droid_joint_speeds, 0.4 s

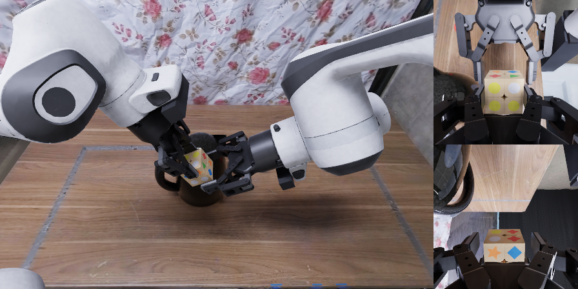R joints 34 -20 -12 -157 81 129 6, 340 49 266, 0 87 -50, -100 0 0, 69. L joints -63 -54 50 -157 14 129 15, 341 82 299, 0 -50 -87, -100 1 -1, 46. Camera 11 42 688, 70 -2 -72, -1 -100 2

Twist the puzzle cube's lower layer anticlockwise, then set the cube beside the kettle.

[0.03, 0.06, 0.02, 0.03, 0.07, 0.02, -0.04, 0.19, 0.00, 0.00, 0.00, 0.00, 0.00, 0.00, 0.00, 0.92]
